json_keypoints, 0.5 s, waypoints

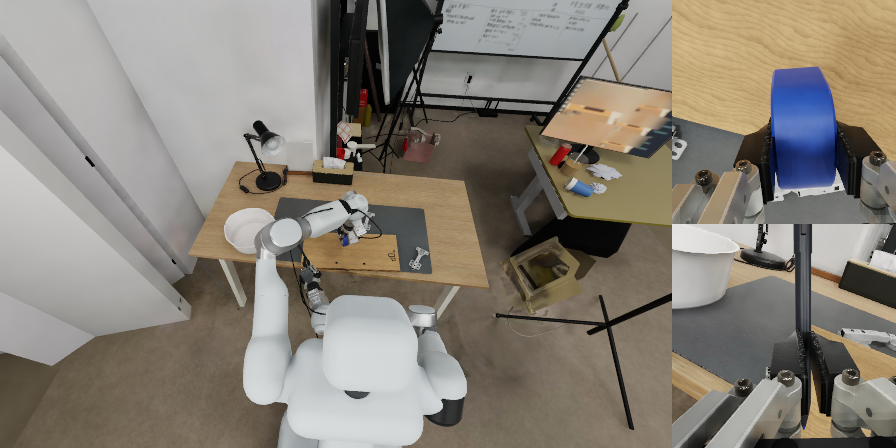R 512 210 98, 93 34 -13, 36 -89 27, 8. L 643 48 89, 24 11 -96, -45 89 -1, 30. Camera -124 51 1162, 62 3 -79, 7 -100 2
{"right": {"points": [400.6, 169.4, 113.8, 507.2, 222.8, 94.0, 517.4, 197.8, 101.8]}, "left": {"points": [614.2, 34.6, 204.4, 631.5, 70.5, 88.5, 654.1, 26.0, 88.8]}}

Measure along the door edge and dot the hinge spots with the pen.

{"right": {"points": [400.7, 169.3, 113.9, 508.8, 219.0, 95.1, 516.1, 201.2, 100.6]}, "left": {"points": [602.2, -20.8, 188.3, 636.8, -5.7, 74.0, 638.1, -25.6, 73.5]}}
